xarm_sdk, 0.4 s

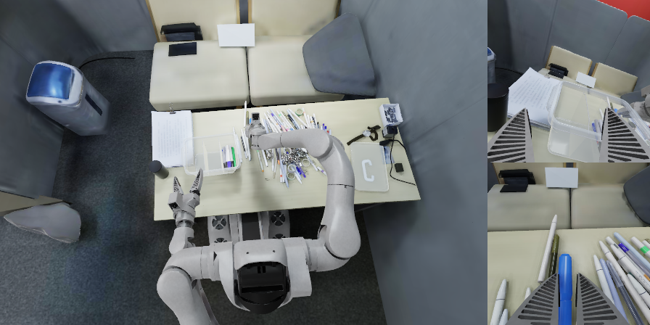R 675 -48 25, 60 0 -80, 0 -100 -1, 28. L 354 272 207, 93 3 -37, 15 -94 31, 119. Camera 33 34 1272, 32 -1 -95, -6 -100 -1
right.set_servo_cartesian([675.2, -47.9, 25.1, -179.5, -36.9, -0.6])
right.set_gripper_position(199)
left.set_servo_cartesian([353.8, 271.8, 207.3, 139.7, -61.4, 45.9])
left.set_gripper_position(842)

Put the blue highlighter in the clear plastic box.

right.set_servo_cartesian([672.9, -48.6, 22.7, -179.7, -36.4, -0.3])
right.set_gripper_position(91)
left.set_gripper_position(843)
